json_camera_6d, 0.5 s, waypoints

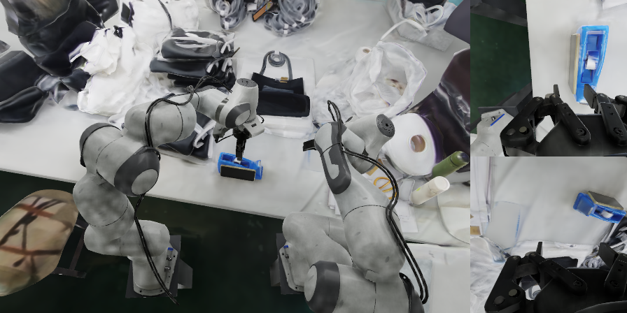R 303 -28 1078, -32 17 93, -95 -3 -31, 87. L 22 -9 1162, -5 68 73, 17 -71 68, 44. Camera 1231, 0 -47 -88
{"right": {"position": [0.303, -0.028, 1.078], "rotation": [0.023, 0.985, -0.170, -0.949, -0.032, -0.315], "gripper": 0.087}, "left": {"position": [0.022, -0.009, 1.162], "rotation": [-0.985, -0.156, 0.079, 0.167, -0.712, 0.682], "gripper": 0.044}}

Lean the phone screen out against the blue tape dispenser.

{"done": true}
